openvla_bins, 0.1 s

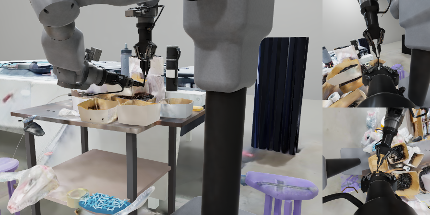R -62 -131 1146, -1 98 18, -82 -11 57, 11. L -74 -90 1148, 77 11 63, 57 31 -76, 6. Camera 285, 0 -98 -20

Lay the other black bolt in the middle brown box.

127 129 128 128 128 129 17 128 128 128 128 128 128 0
